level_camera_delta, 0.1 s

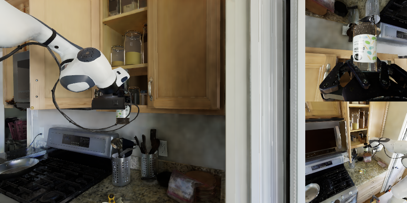R -147 27 783, 16 51 85, -98 1 18, 66. Camera 546, 0 1 100, 100 0 0

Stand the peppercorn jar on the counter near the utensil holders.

R507527497501494501460
